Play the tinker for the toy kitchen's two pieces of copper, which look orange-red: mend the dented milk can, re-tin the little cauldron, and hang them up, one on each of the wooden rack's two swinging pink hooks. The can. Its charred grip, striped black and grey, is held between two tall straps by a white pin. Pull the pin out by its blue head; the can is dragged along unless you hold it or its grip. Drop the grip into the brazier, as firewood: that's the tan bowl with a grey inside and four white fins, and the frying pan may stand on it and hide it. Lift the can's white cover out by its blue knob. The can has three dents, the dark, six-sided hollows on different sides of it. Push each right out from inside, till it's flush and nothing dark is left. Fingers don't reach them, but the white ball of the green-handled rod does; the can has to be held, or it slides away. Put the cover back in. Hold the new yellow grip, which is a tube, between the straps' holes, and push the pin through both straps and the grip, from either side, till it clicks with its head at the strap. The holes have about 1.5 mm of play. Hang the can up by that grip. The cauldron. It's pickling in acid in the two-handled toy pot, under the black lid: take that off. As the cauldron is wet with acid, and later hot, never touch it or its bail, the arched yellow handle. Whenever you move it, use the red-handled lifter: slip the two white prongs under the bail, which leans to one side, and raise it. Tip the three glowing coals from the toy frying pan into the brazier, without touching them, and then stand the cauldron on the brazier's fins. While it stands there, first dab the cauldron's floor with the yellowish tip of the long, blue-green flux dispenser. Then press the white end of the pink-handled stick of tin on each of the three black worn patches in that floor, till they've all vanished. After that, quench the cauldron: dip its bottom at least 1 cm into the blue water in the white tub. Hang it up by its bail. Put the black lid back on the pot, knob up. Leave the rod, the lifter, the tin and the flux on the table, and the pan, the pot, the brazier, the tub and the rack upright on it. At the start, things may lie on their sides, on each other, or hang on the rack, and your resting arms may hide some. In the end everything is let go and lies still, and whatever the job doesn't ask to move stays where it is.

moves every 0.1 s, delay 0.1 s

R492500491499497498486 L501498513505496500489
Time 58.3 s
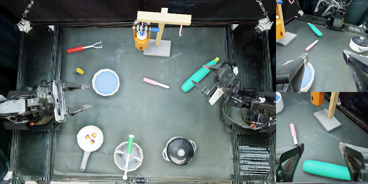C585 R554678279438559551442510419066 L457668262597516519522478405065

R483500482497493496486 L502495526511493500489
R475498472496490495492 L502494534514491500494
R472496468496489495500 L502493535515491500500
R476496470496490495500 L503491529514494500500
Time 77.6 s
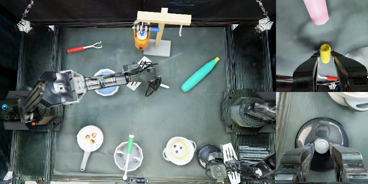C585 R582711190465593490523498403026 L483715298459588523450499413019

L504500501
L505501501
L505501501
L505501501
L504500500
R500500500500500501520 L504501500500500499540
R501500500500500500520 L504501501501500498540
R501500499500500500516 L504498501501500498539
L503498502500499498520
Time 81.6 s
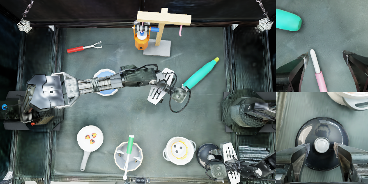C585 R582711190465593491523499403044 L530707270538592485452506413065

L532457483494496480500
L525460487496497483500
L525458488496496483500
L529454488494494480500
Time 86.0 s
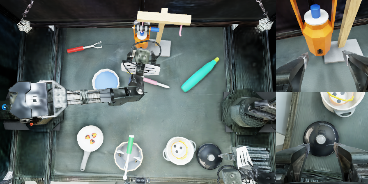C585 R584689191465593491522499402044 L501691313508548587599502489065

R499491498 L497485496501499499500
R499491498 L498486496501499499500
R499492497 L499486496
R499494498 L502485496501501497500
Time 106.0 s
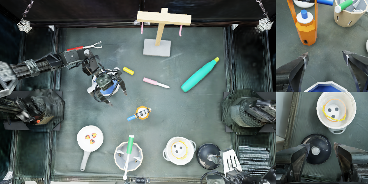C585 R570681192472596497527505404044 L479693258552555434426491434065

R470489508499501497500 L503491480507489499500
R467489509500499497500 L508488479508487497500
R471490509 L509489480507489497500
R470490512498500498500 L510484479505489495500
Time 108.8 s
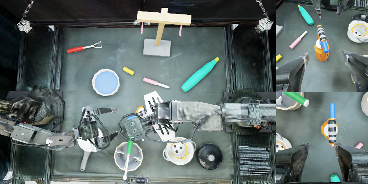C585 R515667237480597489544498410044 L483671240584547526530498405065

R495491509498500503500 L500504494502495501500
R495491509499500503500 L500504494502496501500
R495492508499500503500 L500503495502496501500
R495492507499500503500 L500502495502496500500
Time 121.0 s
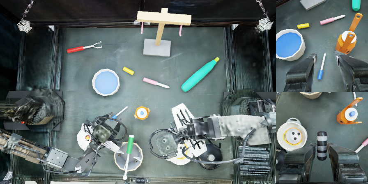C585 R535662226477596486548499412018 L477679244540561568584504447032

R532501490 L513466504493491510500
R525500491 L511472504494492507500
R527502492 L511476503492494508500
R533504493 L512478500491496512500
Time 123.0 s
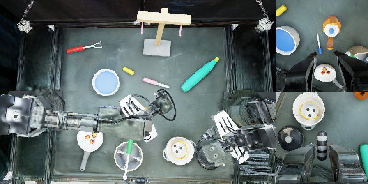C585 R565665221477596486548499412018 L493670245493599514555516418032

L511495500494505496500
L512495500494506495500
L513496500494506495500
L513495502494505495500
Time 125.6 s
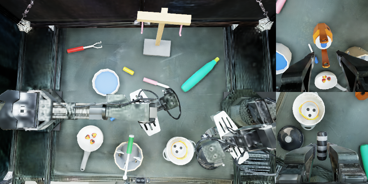C585 R565665221477596486548499412018 L500681245500600500543501410040

L497517499
L497517499
L497516499
L497515499
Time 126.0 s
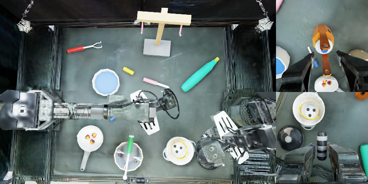C585 R565665221477596486548499412018 L500685245500600500543500410040

L497514499
L497514499
L497515499
L497515498
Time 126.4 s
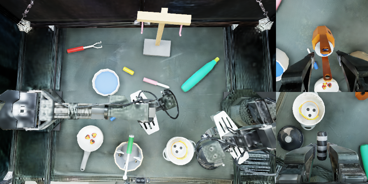C585 R565665221477596486548499412018 L500688245501600500543500410040

L496513499
L496510499
L497509499
L496510498
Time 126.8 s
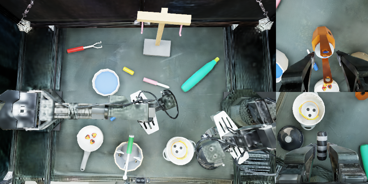C585 R565665221477596486548499412018 L500689245501600500543500410040

L496510499
L496509498
L497507499
L498507499
L499505499
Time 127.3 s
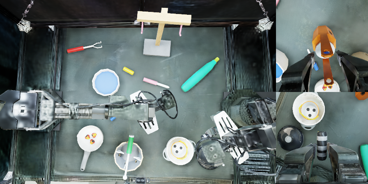C585 R565665221477596486548499412018 L499690245500600500543501410040

L500502499
hold
hold
hold
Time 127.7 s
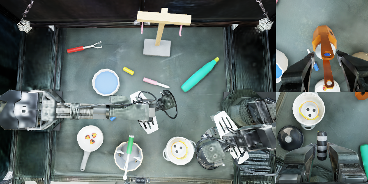C585 R565665221477596486548499412018 L499691245499600500543501410040

hold
L500500499500500500460
L500499500500500500460
L500499500500500500475
L500499500500500500487
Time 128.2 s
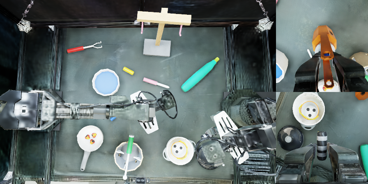C585 R565665221477596486548499412018 L499691245499600500543501410014

L500500500500500500487
L501499499500500500487
hold
hold
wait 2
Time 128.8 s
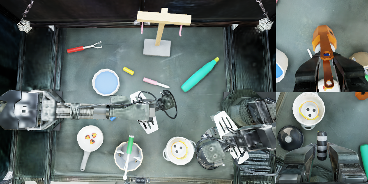C585 R565665221477596486548499412018 L499691245498600501543501410014

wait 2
L501491500
L500482500
L500475499
L500471500
L502468496
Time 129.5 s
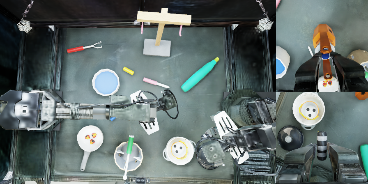C585 R565665221477596486548499412018 L499687246497600501543502410014

L504465491
L510475478
L515488467
L516496463
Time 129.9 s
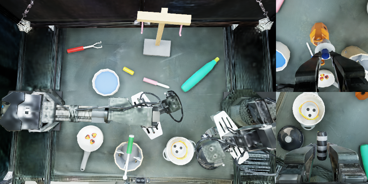C585 R565665221477596486548499412018 L502677242498600501544502410014

L514508465
L512517468
L511522470
L510525472
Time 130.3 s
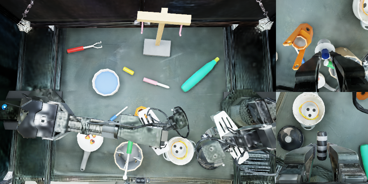C585 R565665221477596486548499412018 L506681229497600501543502410014

L509528473
L508528474
L506530481
L503529487
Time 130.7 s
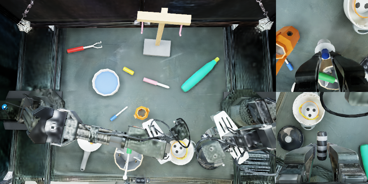C585 R565665221477596486548499412018 L510692220498600501543502410014

L501527493
L499518497
L498515499
L498514500
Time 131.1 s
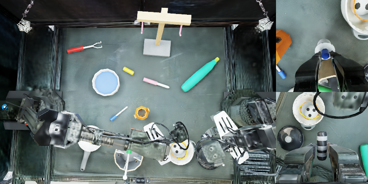C585 R565665221477596486548499412018 L511700218499600501543502410014

L498515499
L498512500
L498510499
L498510500
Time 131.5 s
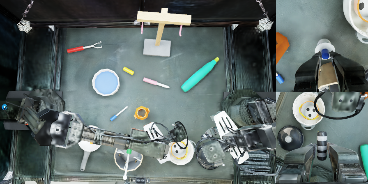C585 R565665221477596486548499412018 L511704218499600501543501410014

L498509500
L497510500
L498507500
L498504500
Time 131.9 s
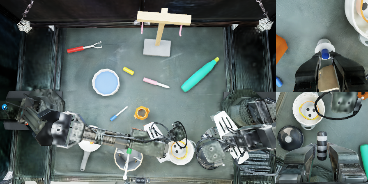C585 R565665221477596486548499412018 L511707218499600501543501410014

L497503500
L498501500
L498501500
hold
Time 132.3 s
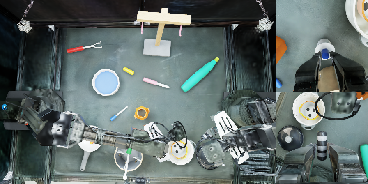C585 R565665221477596486548499412018 L511708218499600501543502410014

L498500499
L498500500
hold
L499498499
hold
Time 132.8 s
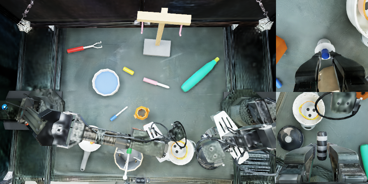C585 R565665221477596486548499412018 L510708218498600501543502410014

L499498499
hold
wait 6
L500499500499500499531
L501499500499500499531
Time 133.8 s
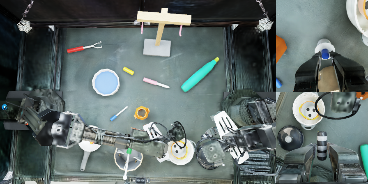C585 R565665221477596486548499412018 L510708217498600501543502410017

L502498501500500499524
L502497501500500499506
L502497501
L502498501
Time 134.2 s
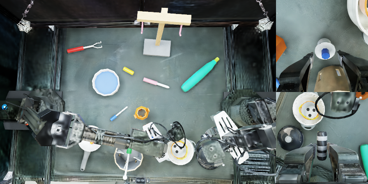C585 R565665221477596486548499412018 L510709217498600501543502410044

L502497501
L502498501
L502498500
L502484501
L501471501
L498458501500496500500
L495451500500493500500
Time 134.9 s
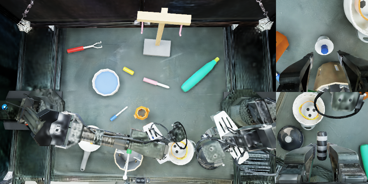C585 R565665221477596486548499412018 L510702217498600501544502410044

L491460501500487499500
L487471501500482499500
L485484500500480500500
L482492499500481502500
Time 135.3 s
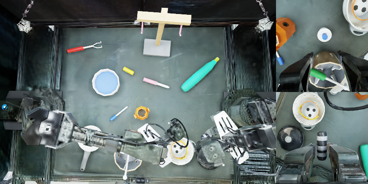C585 R565665221477596486548499412018 L508688217500600501559500419044

L481497499500481502500
L481498499500481501500
L481499500501480501500
L480499501501480501500
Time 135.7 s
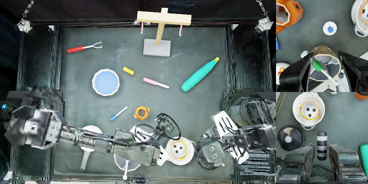C585 R565665221477596486548499412018 L502684216500600501578501437044

L480500500501481501500
L479501502500480502500
L480503501500482502500
L483503502500484501500
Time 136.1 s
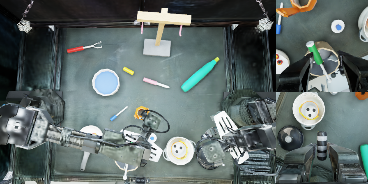C585 R565665221477596486548499412018 L496682216500600501591500459044

L485505501501488502500
L490507501501493502500
L491507500501494502500
L490508500501493502500
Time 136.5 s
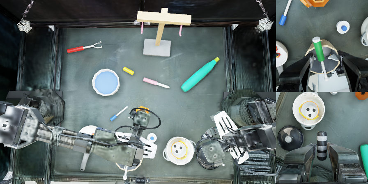C585 R565665221477596486548499412018 L493680216501600501596500473044

L489507501501492502500
L488507501500492503500
L489507501500493503500
L493509500500496503500
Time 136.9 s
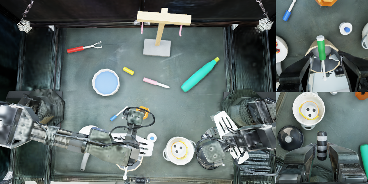C585 R565665221477596486548499412018 L490680216501600501598499483044

L496509499501498502500
L497509500
L496509500
L496510499501500503500
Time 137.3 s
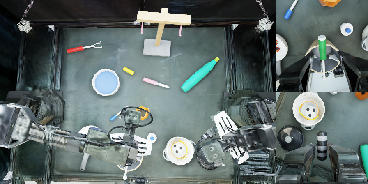C585 R565665221477596486548499412018 L489680217501600501599499485044

L498508500
L499506500
L499506500
L499506500
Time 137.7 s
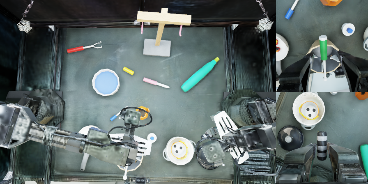C585 R565665221477596486548499412018 L489681216500600502599500485044

L499504500
hold
hold
hold
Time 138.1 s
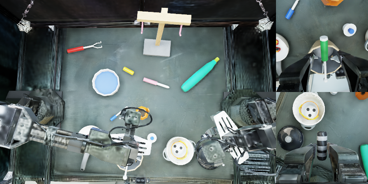C585 R565665221477596486548499412018 L488682216499600502599501485044

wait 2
L501511500
L501520500
L501522500
L501518501
L501517501
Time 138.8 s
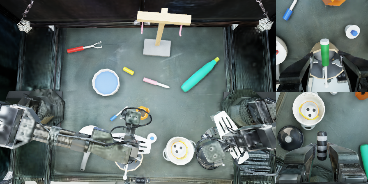C585 R565665221477596486548499412018 L488688216499600502599502485044

L501514501
L501512501
L500510501
L500509501
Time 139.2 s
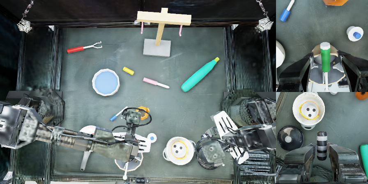C585 R565665221477596486548499412018 L488692216499600502599502485044

L501509501
L501509501
L500506501
L501504501
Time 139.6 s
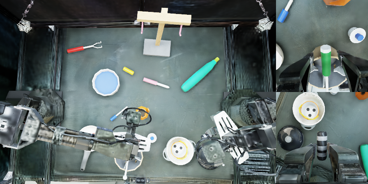C585 R565665221477596486548499412018 L488695216499600502599502485044

hold
hold
hold
hold
L500501501500500500460
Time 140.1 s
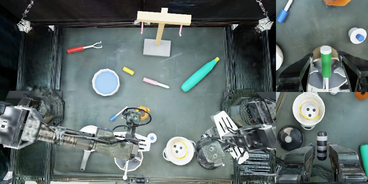C585 R565665221477596486548499412018 L488696216499600502599502485044

L501499501500500500460
L500500501500500500470
L501499501500500500482
L500500499500500500482
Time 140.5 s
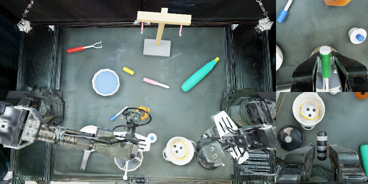C585 R565665221477596486548499412018 L488696216499600502599502485020

L500499500500500500482
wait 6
L500485500
L500469500
L502473500
L508469505500501494490
L514463511501503489490
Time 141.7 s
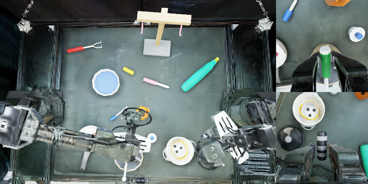C585 R565665221477596486548499412018 L488691217497600503599504485020

L516460514502504487490
L521464521503505484490
L526469526504506481490
L520477521503504485490
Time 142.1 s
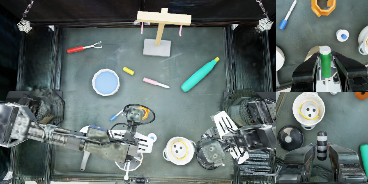C585 R565665221477596486548499412018 L494681221511599506597491480020

L518479523504505485490
L519477526506507483490
L515480521505505486490
L515477522506505486490
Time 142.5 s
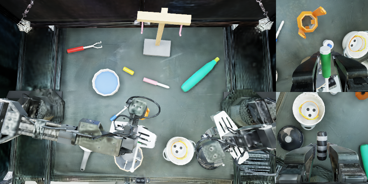C585 R565665221477596486548499412018 L501676229529595510593475473020

L517474524507508484490
L512478519505506487490
L512475522506506487490
L514471523509508484490
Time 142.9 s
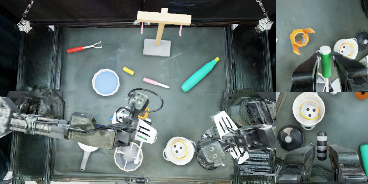C585 R565665221477596486548499412018 L507670236543589513586464464020

R491498497 L516467527511509482490
R483496495 L514464526512509481490
R471492490 L511466525512510482490
R463490488 L510468523513510483490
